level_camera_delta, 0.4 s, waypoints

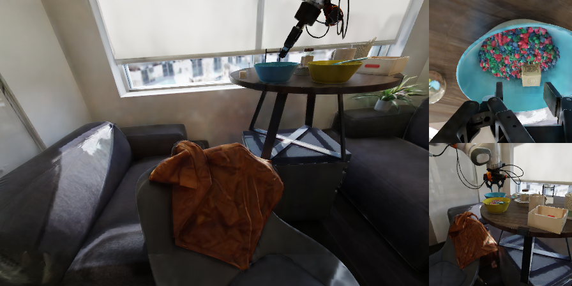R 271 44 771, -41 89 18, -43 -2 -90, 48. Camera 144, -3 49 87, 100 5 0

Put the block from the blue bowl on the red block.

R462511491504484505501
